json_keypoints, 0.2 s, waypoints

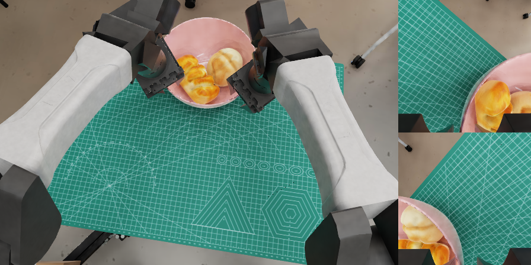R 487 -55 71, 30 4 -95, -68 -70 -24, 30. L 497 87 68, 39 2 -92, 57 -79 22, 31. Camera 197 -14 690, 32 4 -95, 13 -99 0
{"right": {"points": [451.4, -60.0, 185.7, 504.4, -37.8, 77.4, 470.4, -72.6, 65.2]}, "left": {"points": [450.9, 84.9, 178.6, 511.7, 66.7, 73.7, 483.1, 106.9, 62.4]}}

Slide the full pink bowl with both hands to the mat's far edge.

{"right": {"points": [432.3, -59.5, 231.7, 486.6, -39.7, 123.6, 452.0, -74.3, 111.6]}, "left": {"points": [429.0, 87.7, 225.8, 490.5, 69.3, 121.3, 462.1, 109.2, 109.7]}}
